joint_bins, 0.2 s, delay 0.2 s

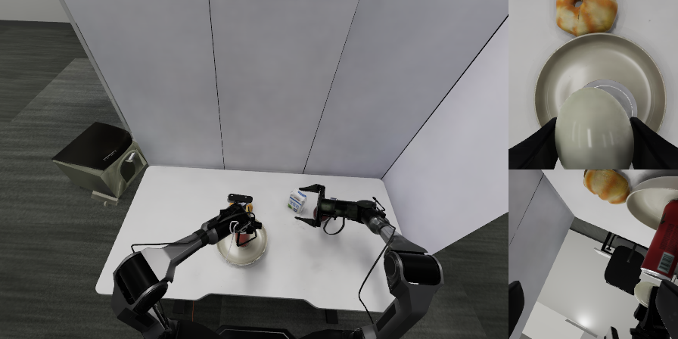R joints -1 107 -66 81 62 32, 402 -122 198, 30 87 -39, -90 12 -42, 97. L joints -43 95 -75 19 60 -48, 309 93 179, 34 2 -94, -3 -100 -3, 46. Camera -61 41 955, 63 2 -78, 6 -100 3

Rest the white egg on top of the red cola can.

128 128 128 128 128 128 251 128 129 131 129 124 127 107
